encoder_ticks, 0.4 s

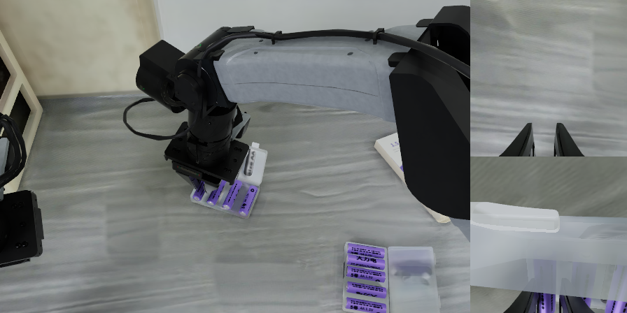R joints 50 134 110 -58 -2 74, 310 75 22, 6 14 -99, -40 -90 -15, 17. L joints -16 46 41 -63 -10 -24, 179 280 122, 41 6 -91, 17 -99 1, 17. Camera -59 37 551, 62 -2 -79, -6 -100 -2
2612,3568,3304,1384,2021,2889,17,1868,2572,2517,1334,1933,1780,17

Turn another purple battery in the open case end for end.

2611,3572,3297,1386,2025,2887,6,1868,2572,2517,1334,1933,1780,18
